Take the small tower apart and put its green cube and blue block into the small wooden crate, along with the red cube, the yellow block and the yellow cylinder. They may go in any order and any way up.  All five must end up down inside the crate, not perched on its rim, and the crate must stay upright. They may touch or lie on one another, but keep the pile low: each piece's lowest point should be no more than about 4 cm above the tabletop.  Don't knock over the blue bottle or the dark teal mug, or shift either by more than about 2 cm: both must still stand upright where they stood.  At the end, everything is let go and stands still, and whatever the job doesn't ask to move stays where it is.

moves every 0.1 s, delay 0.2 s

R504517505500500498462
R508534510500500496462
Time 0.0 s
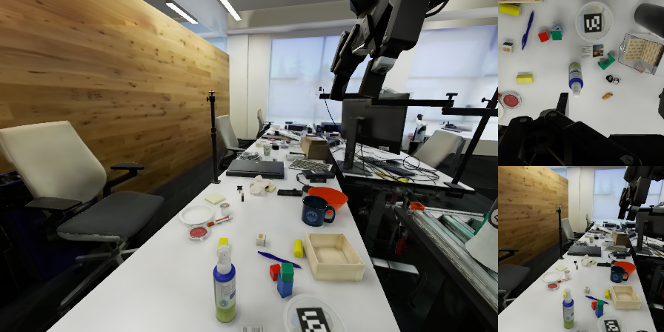C520 R536505321483598495497495400088e666424327

R505555519501500495464
R499568526501499496475
R493576532501499496485
R489580534502498496495
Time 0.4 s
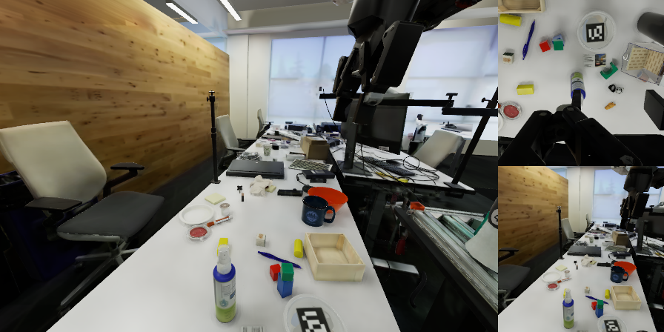C520 R538517324488599495496495400055e662424327

R485581534503498496500
R483581532503498496500
R479580529503498496500
R475578527503497497500
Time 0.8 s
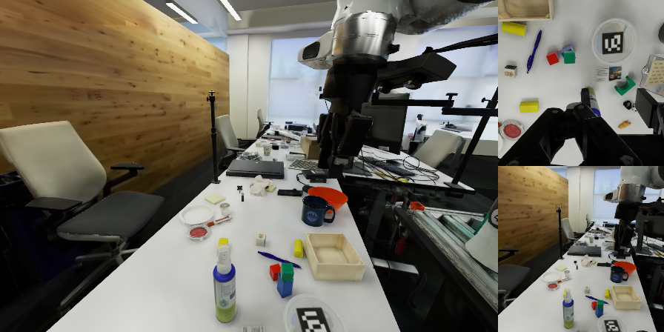C520 R537540332492600496496496400050e648423330

R478582523503497497500
R480585521503497496500
R483588517502498496500
R485589514502499496500
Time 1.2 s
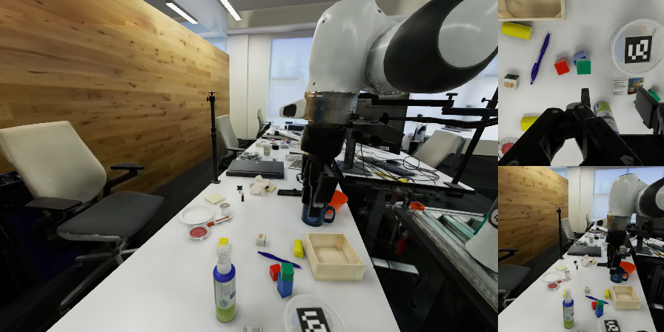C520 R533563338496600498498498400050e627425334

R486577511
R487564508
R485544505
R485529504
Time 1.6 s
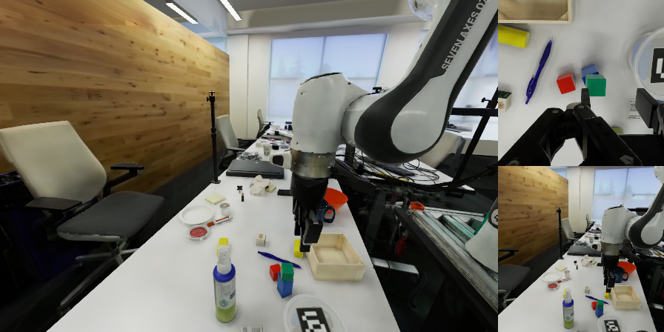C520 R533587341501600499499499400050e608433338

R485517503
R486511503
R488507504
R490505504
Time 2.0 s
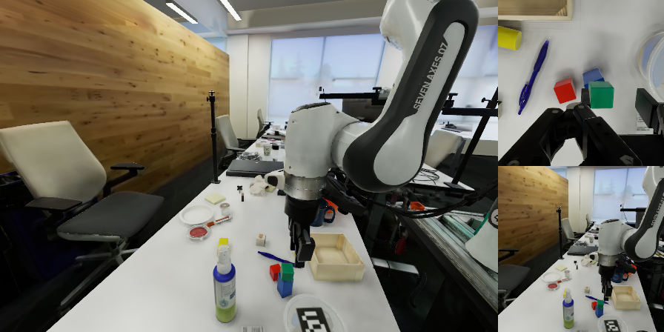C520 R531594341502600499499499400050e600438339

R491504504
R492503504
R493502504
R493502504
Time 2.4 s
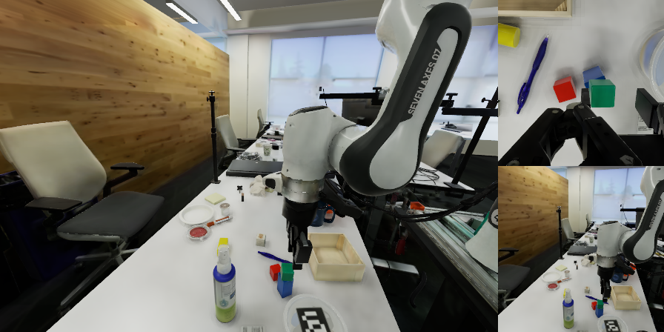C520 R530596341501600499499499400050e598439339

R493503503
R494504503
R495504501
R496503501
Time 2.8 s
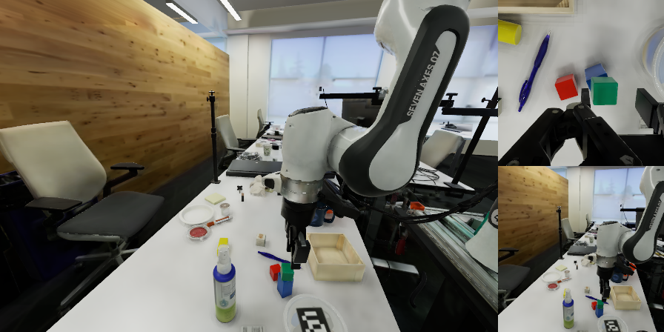C520 R529596341500600500499500400050e598440339

R497501501
R498500501
R498500501
hold
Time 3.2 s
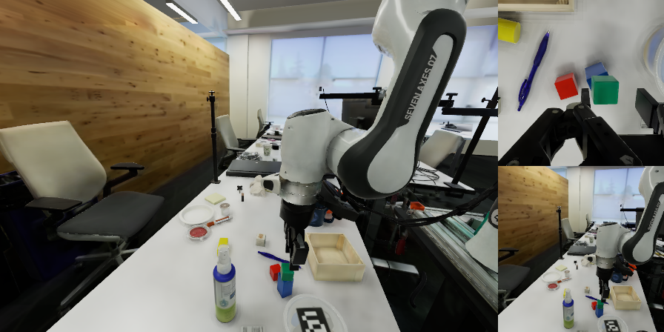C520 R529597341500600500499500400050e597440339

hold
hold
hold
hold
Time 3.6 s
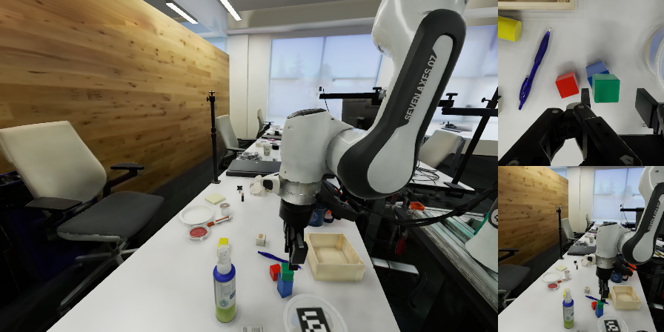C520 R528597341500600500499500400050e596441339

R495510501500499501500
R489520501
R490527501
R493531501
R497528500
R500523500
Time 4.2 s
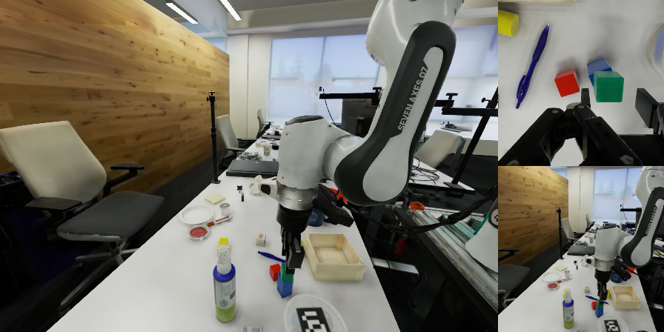C520 R526602342499600500499500400050e593444340

R502513500
R503505500500500499500
R502501500500500499460
R501499500500500499460
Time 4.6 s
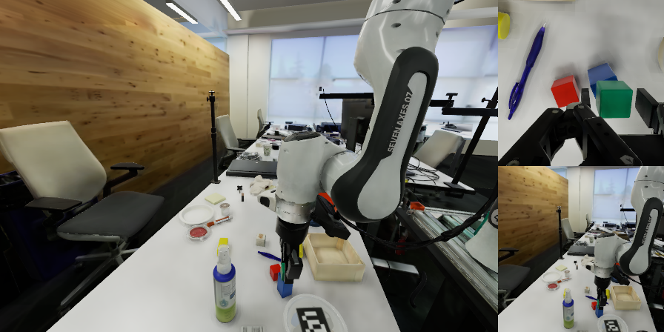C520 R527608342499600500500500400050e589448340

R501499500500500499460
R501499500500500499463
R509482501500501498471
R518465501501503496471
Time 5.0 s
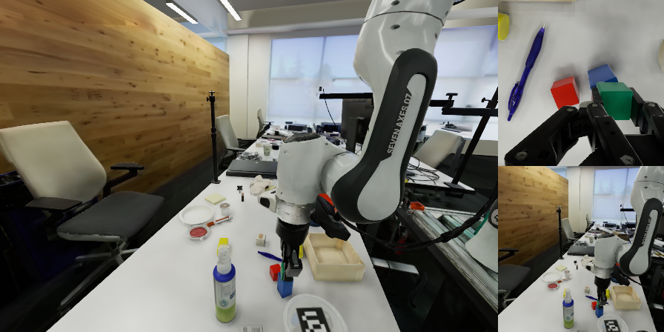C520 R527608342499600500500500400029e589448340

R532451509502516495471
R545440517502529495490
R554445523503539497490
R559454524503545498490
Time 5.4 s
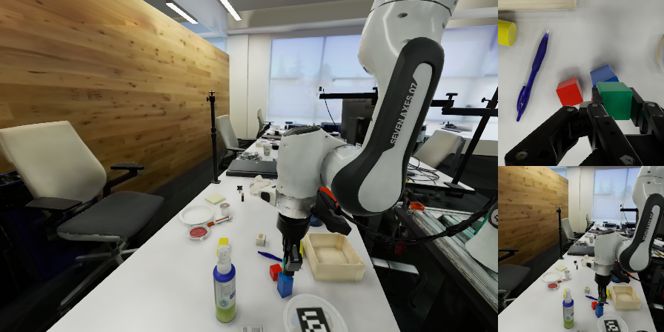C520 R530601344502600502488502401029e594443339

R562468523503548498490
R562478521502550497490
R560485520502550497490
R558489520502550497490
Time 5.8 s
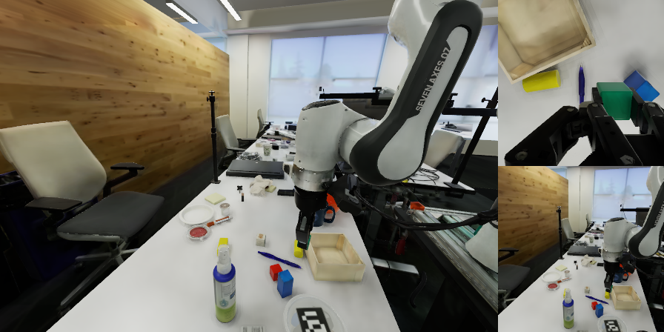C520 R543592354504600506445507417029e605434338

R556492522502550498490
R554495524502550498490
R562505527503549497490
R570514529503548496490
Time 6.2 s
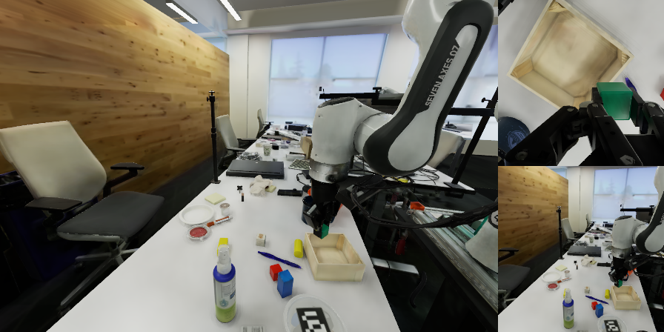C520 R557591364509599506411511455029e610432338

R548520525503536498490
R523524521503524502490
R504524513502513502490
R499524506500507501490
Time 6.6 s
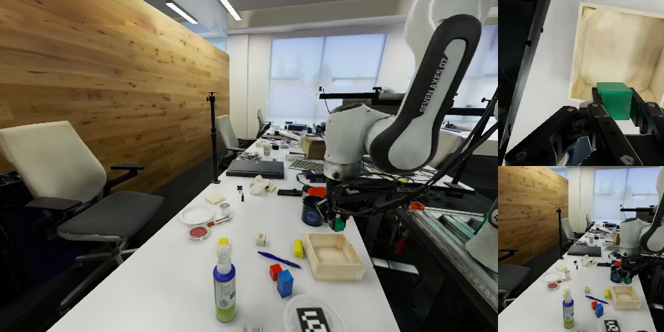C520 R571595373513599506401514493029e610432341

R498520502499504500490
R497516500499503500490
R498511500
R499508500
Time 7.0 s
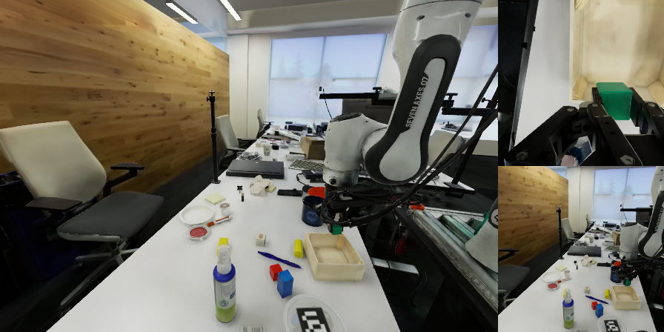C520 R570601375513599507401513498029e604435342

R500506499
R501504499
R501503498
R502503498
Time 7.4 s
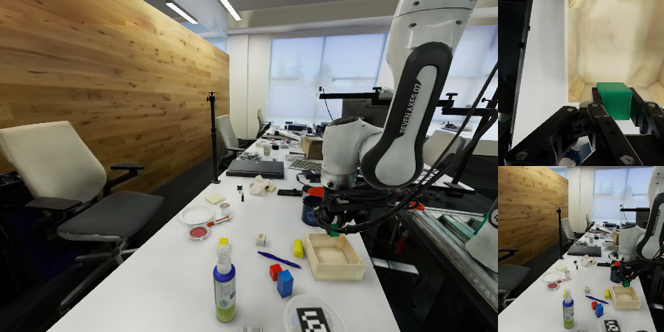C520 R570602376513599507401513499029e602437342

R501504498
R501504499
R501503500
R501502501
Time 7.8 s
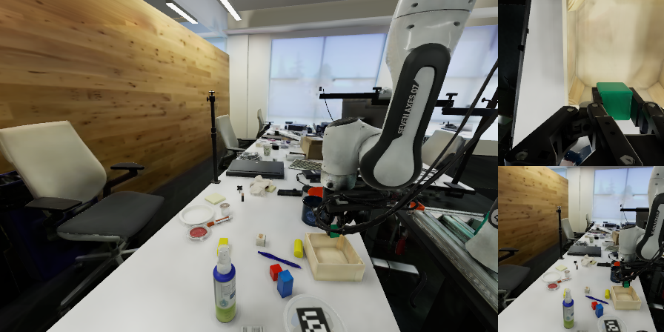C520 R570603375513599506401513501029e601437343

hold
hold
hold
hold
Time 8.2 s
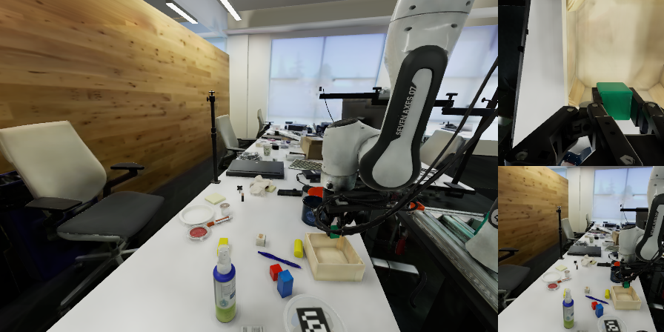C520 R570603375513599506401513500029e601438343

hold
hold
hold
R496512502500500501490
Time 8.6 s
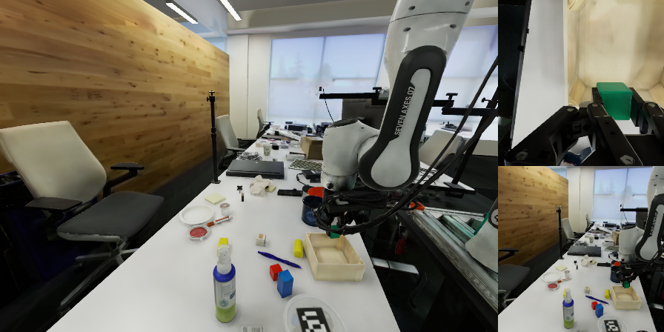C520 R570603375513599505401513500029e601438344

R492523504500500503490
R493531504
R496536504
R498534502
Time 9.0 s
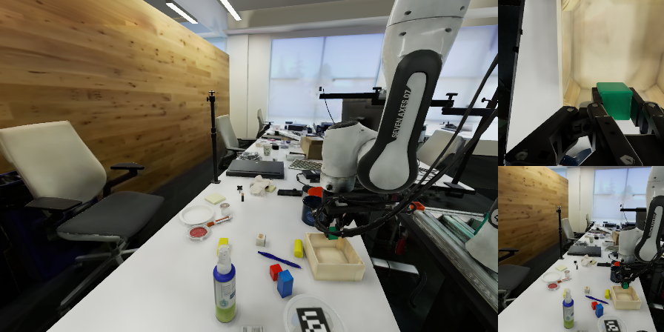C520 R568607376510599505401510500029e598441345

R499530501
R501522499499500499490
R504515497
R503510498
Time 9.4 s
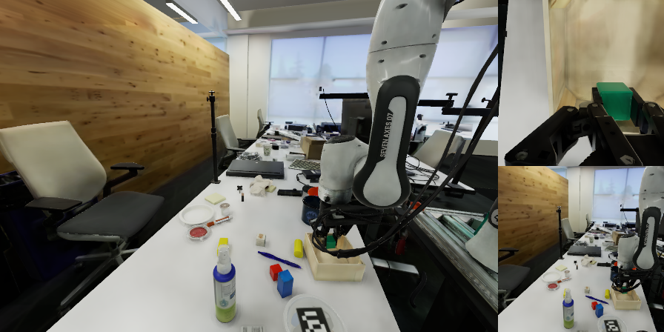C520 R568616376510599505401510500029e591447349

R502507499
R500505500
R499504500
R499503501500500500514
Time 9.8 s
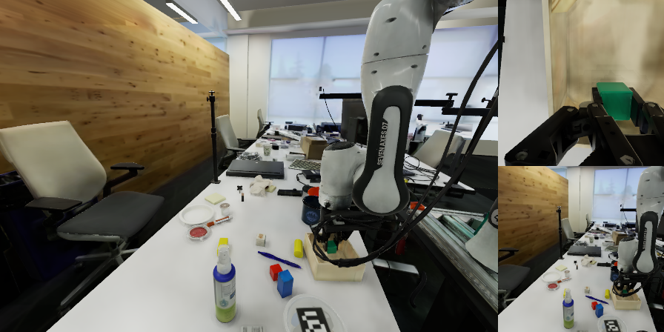C520 R570619375511599504401511500029e589450351

R499502501500500500510
R505484496498500498510
R510466492497501497500
R506445491497501497511
